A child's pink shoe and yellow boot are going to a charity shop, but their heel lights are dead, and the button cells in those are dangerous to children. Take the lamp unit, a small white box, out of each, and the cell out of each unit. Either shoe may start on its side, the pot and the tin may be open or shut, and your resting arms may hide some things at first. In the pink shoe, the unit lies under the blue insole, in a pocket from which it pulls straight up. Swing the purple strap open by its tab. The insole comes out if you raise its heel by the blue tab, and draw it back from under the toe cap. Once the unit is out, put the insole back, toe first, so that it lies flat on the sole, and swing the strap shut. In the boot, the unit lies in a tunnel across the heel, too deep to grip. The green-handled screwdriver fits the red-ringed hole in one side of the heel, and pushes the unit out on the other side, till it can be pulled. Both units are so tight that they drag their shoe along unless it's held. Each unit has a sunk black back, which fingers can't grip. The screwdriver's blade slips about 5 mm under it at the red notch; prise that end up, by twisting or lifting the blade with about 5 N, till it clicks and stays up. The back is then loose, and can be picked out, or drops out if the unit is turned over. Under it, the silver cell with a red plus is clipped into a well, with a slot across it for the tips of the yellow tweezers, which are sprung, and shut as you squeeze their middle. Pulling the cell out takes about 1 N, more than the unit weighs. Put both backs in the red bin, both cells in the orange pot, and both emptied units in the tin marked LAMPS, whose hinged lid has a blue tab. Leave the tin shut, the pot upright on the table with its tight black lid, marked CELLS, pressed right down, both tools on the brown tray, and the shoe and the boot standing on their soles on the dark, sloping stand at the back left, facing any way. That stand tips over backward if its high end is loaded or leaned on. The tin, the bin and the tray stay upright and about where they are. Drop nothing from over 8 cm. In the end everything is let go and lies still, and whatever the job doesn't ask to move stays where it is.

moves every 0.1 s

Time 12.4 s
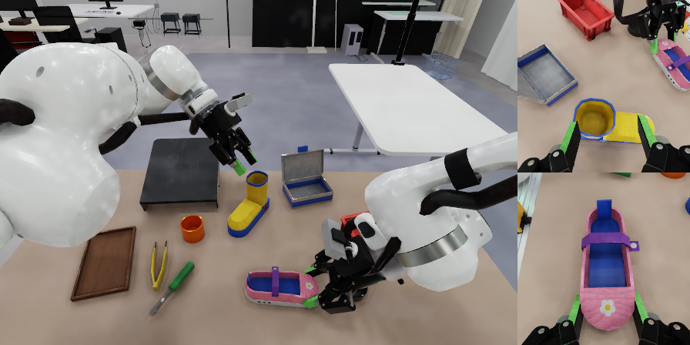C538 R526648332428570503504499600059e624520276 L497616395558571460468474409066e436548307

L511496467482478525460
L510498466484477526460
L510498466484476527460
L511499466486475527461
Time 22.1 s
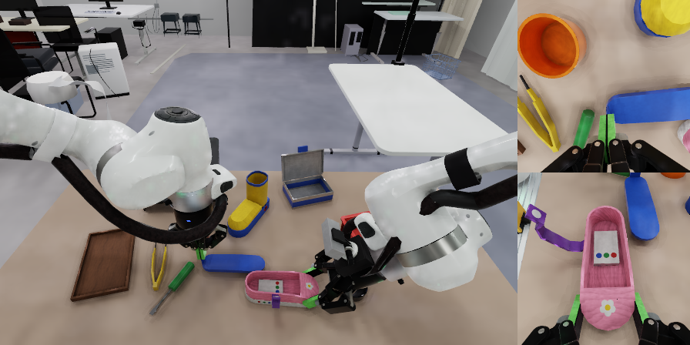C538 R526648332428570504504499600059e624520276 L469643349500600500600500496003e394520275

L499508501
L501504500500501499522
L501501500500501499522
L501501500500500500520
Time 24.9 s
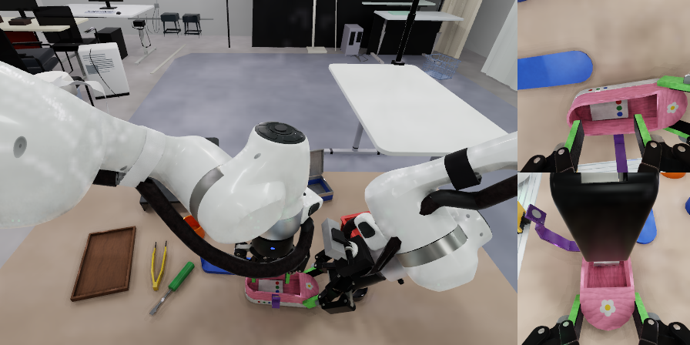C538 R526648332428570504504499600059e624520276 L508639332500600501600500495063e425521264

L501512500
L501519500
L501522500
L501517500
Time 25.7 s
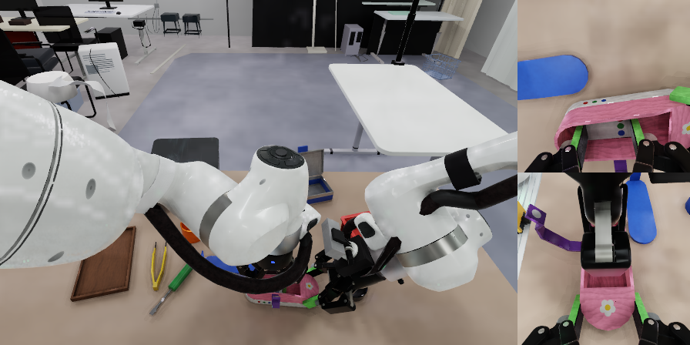C538 R526648332428570504504499600059e624520276 L509649332500600501600500495053e433523261

L500500500500500500460
L500500500500500500460
L500500500500500500460
L500496500
L500492500
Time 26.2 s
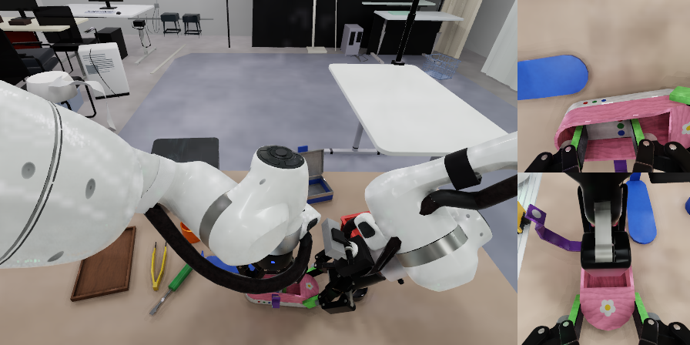C538 R526648332428569504504499600059e624520276 L509648332500600501600500495053e432523261

L500488500
L500486500
L500480500
L499474500
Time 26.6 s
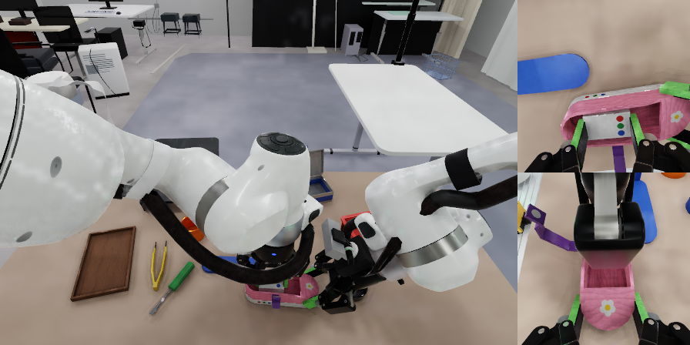C538 R526648332428570503504499600059e624520276 L509642333501600501600499495053e428521263

L494478502500508501490
L490486505500516501490
L483493509500528501490
L479493512499539501490
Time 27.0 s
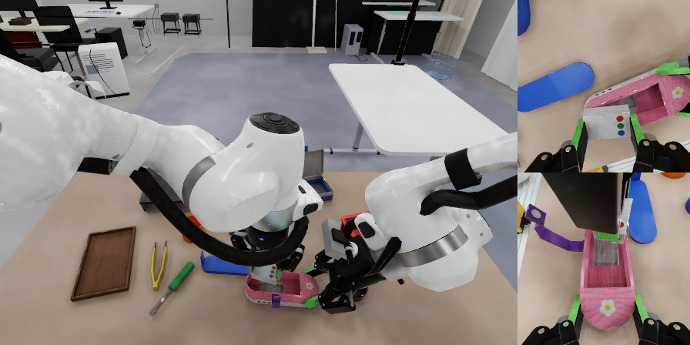C538 R526648332428570503504499600059e624520276 L506636335500600502595501469053e421520266

L478493515499543500490
L481495516499544500490
L488497514500545501490
L491498515500546501490
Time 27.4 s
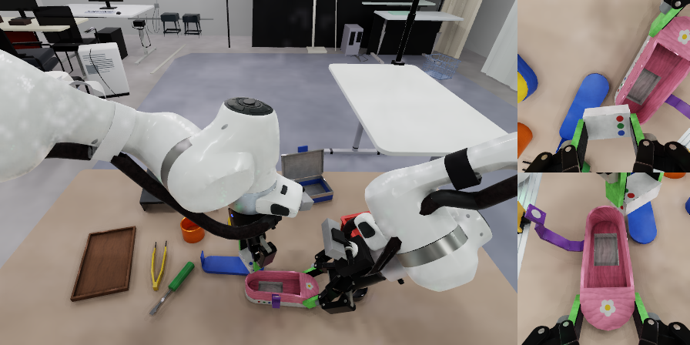C538 R526648332428570503504499600059e624520276 L498634342500600501546501411053e415519269

L496498514500544501490
L498499508499526500490
L500500509499528500490
L500500511500539501490
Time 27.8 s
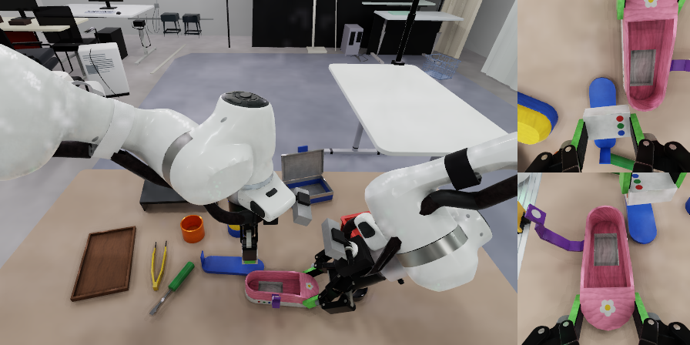C538 R526648332428570503504499600059e624520276 L497633347500600501495501400053e418520268

L500500510500528501490
L501500510499529501490
L502501511499539500490
L501501511499527500490e510503503
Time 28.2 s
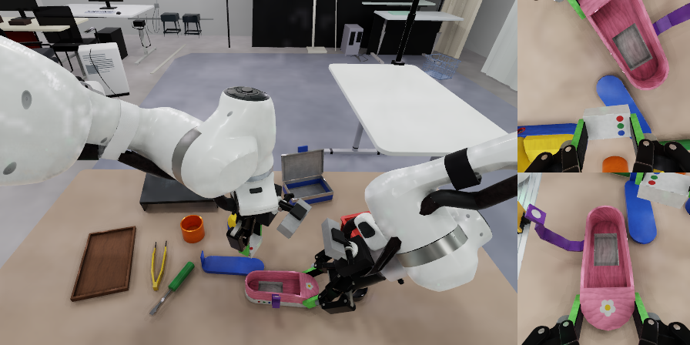C538 R526648332428570504504499600059e624520276 L497634351500600501449501414053e424521267

L503503510499530500490e509504505
L507504511500540500490
L505505510499526500490
L509509509499527500490
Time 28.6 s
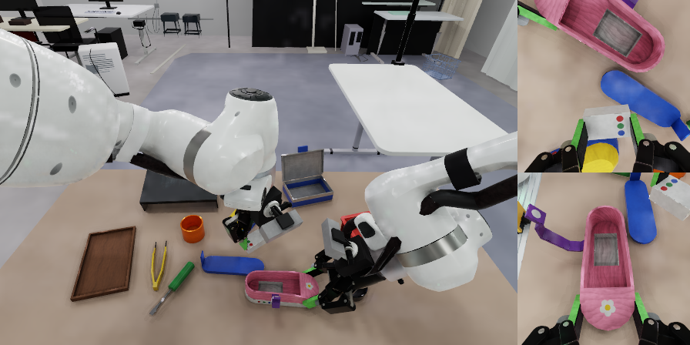C538 R526648332428570504504499600059e624520276 L500636355500600501416500446053e431523268

L515513510500540500490
L518519514499543500490
L521523513500538500490
L522520512500534500490
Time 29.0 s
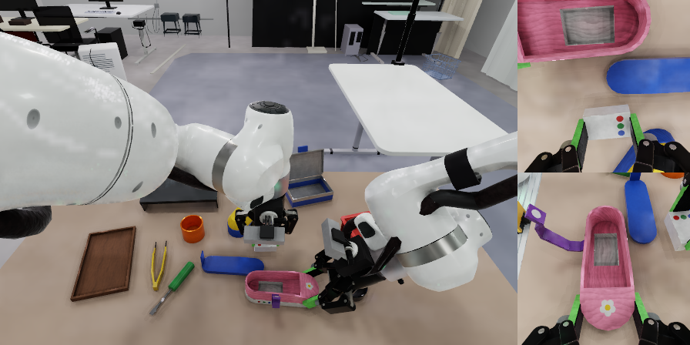C538 R526648332428570504504499600059e624520276 L507645360499600501400499504053e441529271

L514515508500523500490
L508513505499512500490e502506515
L503509501499505499490e494501513
L500505503
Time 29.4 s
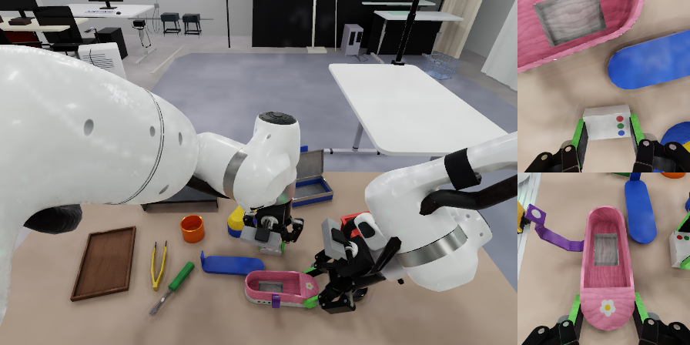C538 R526648332428570504504499600059e624520276 L510650362500600500402500521053e444532276

L500502500501500500514
L502502498501500500512
L500502499500500500512e496499504
L499501500500500500505e495499504
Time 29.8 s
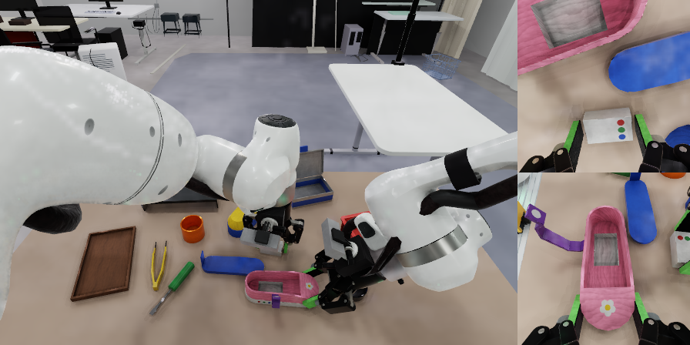C538 R526648332428570503504499600059e624520276 L510651362500600500402500521065e443532277

L499498501
L500498499
hold
L498500501
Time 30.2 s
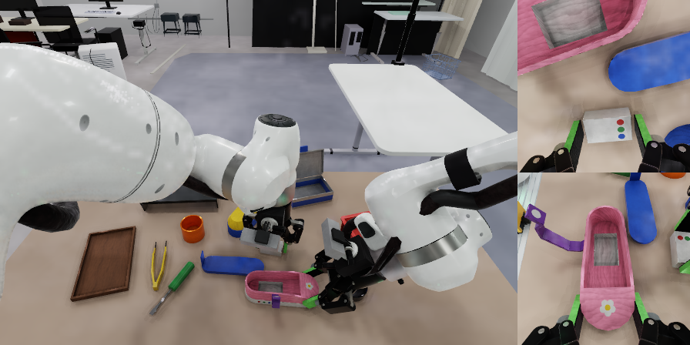C538 R526648332428570503504499600059e624520276 L510651361500600500402500521064e443532277

hold
hold
hold
hold
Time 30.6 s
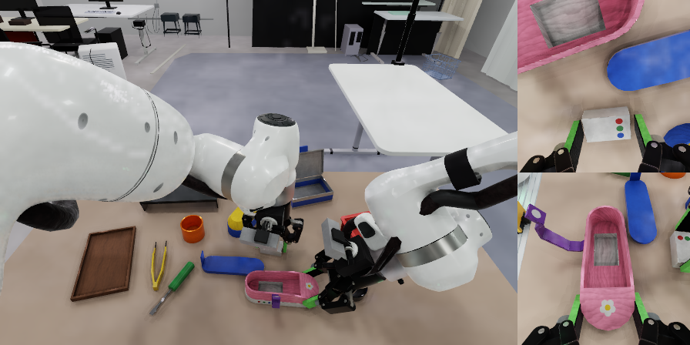C538 R526648332428570503504499600059e624520276 L510651362500600500402500521064e442532277

hold
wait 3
L500493500
L500486501
L495482499500488500500
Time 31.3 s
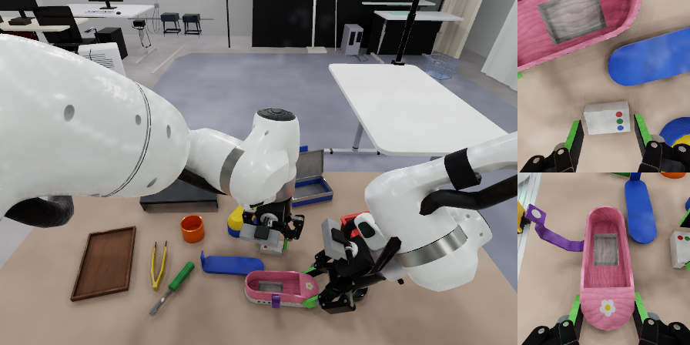C538 R526648332428570503504499600059e624520276 L510647362501600501401501517064e441530277

L490484497500477501500
L484485494500468501460
L482483492500460500460e478487494
L479485493500458500463e475487495
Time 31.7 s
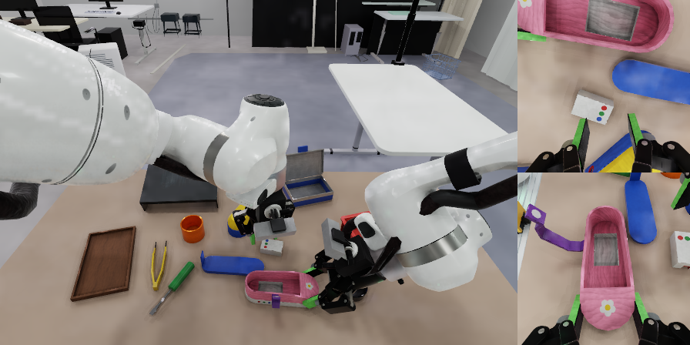C538 R526648332428570503504499600059e624520276 L504640360501600501407501464045e434526274

L478488493500457501474
L480494493499457501484
L481495492500457500495
L479497493500456500500
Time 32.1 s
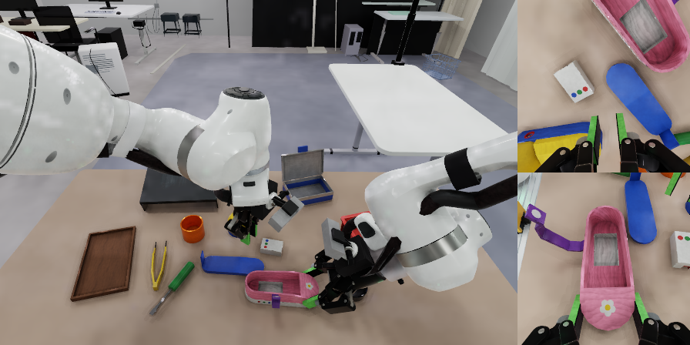C538 R526648332428570503504499600059e624520276 L496637358500600500443500418024e426523272

L478498493500456500500
L480500493500456501500
L481500493501456501500
L480500493501457500500
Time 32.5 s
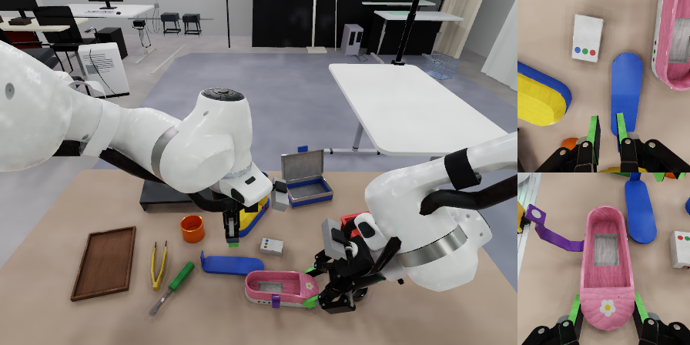C538 R526648332428570503504499600059e624520276 L486636355500600500517500401024e417520270

L479501494500457500500
L479501494500456500500
L480500494500456501500
L480500493501456500500
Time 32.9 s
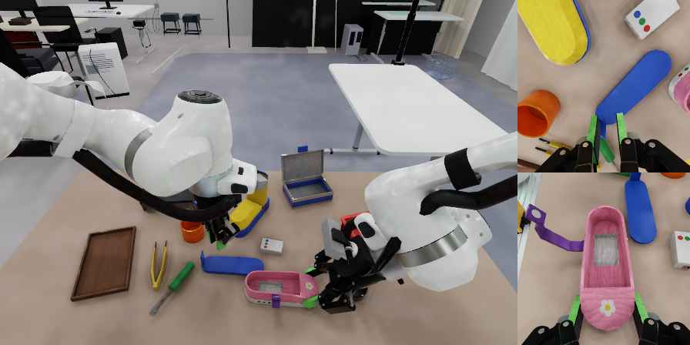C538 R526648332428570503504499600059e624520276 L477636353500600500576500435024e409519269

L479500493500456500500
L481502494500461500500
L484503494500465501500
L490506496500477501500
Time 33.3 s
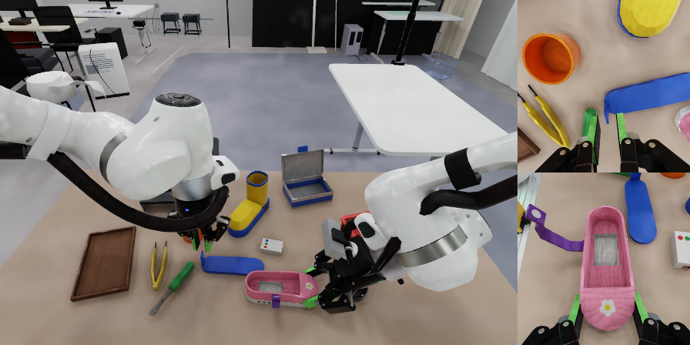C538 R526648332428570503504499600059e624520276 L470637351500600500599500486024e403518268

L495507497500488500500
L498505499500495500500
L500502500
hold
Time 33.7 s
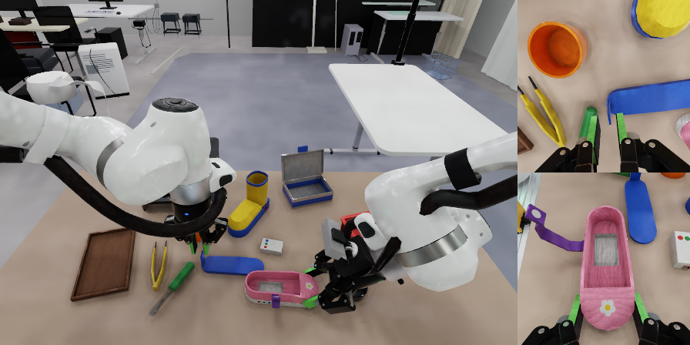C538 R526648332428570503504499600059e624520276 L469639350500600500600500493024e402518267

hold
hold
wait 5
L500507498500499500500
L501514497
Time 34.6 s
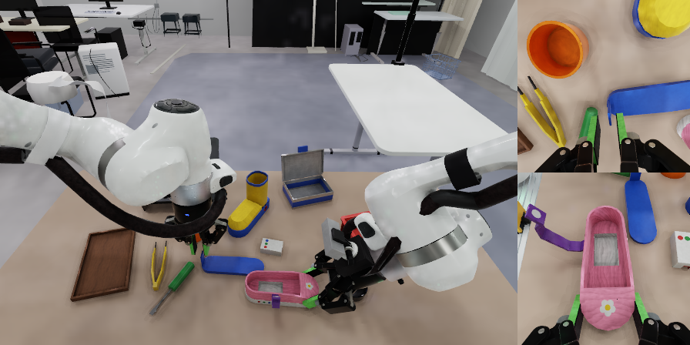C538 R526648332428570503504499600059e624520276 L469640350499600499600501494024e403518268

L501516498
L501513500
L501505500
L501502500
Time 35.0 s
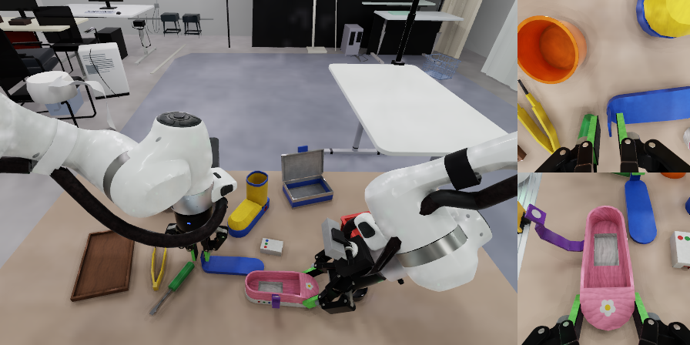C538 R526648332428570503504499600059e624520276 L469645350499600500600501494024e406518269

L501500499500499499476
L501500500500499499476
L501500500500500500479
L501500499501500500490
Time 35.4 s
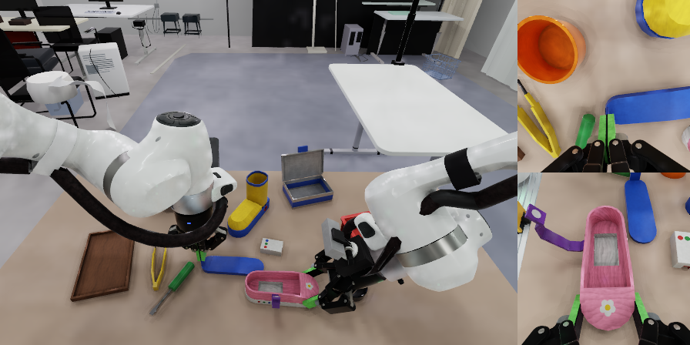C538 R526648332428570503504499600059e624520276 L469644350500600500600500495003e406518269

hold
hold
L500493500
L501486501
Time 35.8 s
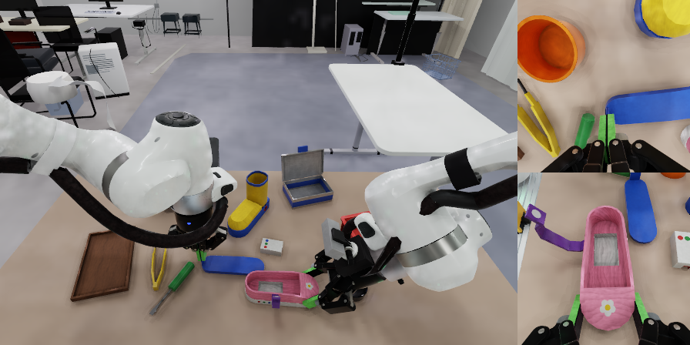C538 R526648332428570503504499600059e624520276 L469643350500600500600500495003e406518268

L510471504500500502498
L519463507500500504498
L529457508500500506498
L533457507500500507498
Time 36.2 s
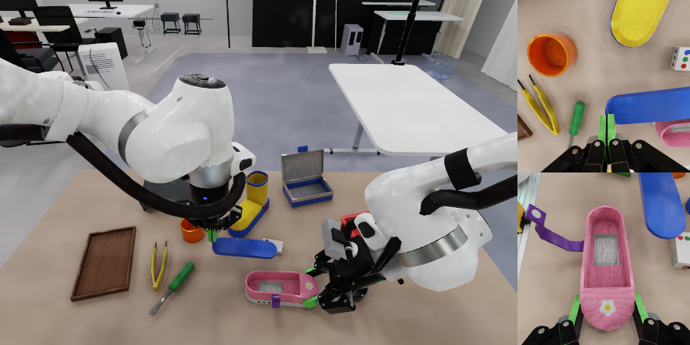C538 R526648332428570503504499600059e624520276 L478627352495600501600505494003e407518268

L532470496501499509498
L529483484501499511498
L517500469501499512498
L506504462501499511498
